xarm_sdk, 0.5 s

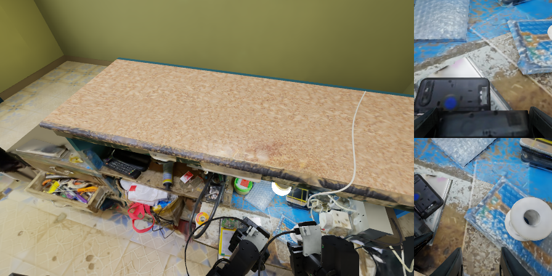R 203 -277 76, 65 -10 -75, -15 -99 0, 31. L 267 -187 9, 48 -70 -52, -83 -56 0, 71. Camera 128 22 733, 65 -18 -74, -27 -96 0
right.set_servo_cartesian([203.1, -277.5, 76.1, 179.8, -41.5, -8.7])
right.set_gripper_position(265)
left.set_servo_cartesian([267.0, -187.1, 9.1, -179.8, -58.6, -55.9])
left.set_gripper_position(618)

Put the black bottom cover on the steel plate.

right.set_servo_cartesian([203.3, -277.5, 76.2, 179.8, -41.5, -8.7])
right.set_gripper_position(260)
left.set_servo_cartesian([265.0, -184.3, -2.7, -179.7, -56.8, -57.0])
left.set_gripper_position(606)
